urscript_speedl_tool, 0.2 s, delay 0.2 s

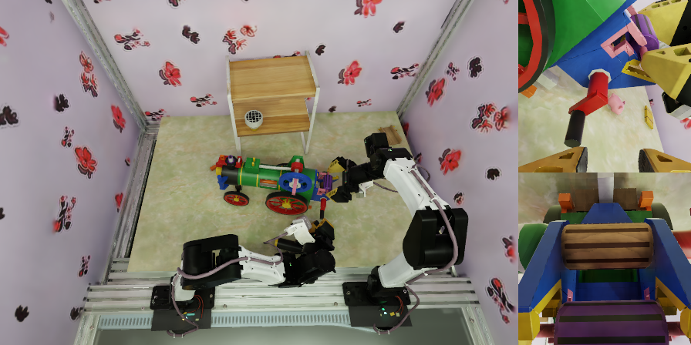R 216 797 450, -71 69 12, -17 0 -99, 86. L 176 827 321, 37 20 91, 64 -76 -10, 30. Camera 961, -2 85 53, 100 2 0

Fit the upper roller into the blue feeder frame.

speedl(in_tool([-0.001, 0.000, -0.005, 0.02, 0.00, -0.01]), a=5) # right
rq_move(133) # right
speedl(in_tool([0.000, 0.000, 0.000, 0.00, 0.00, 0.00]), a=5) # left
rq_move(172) # left
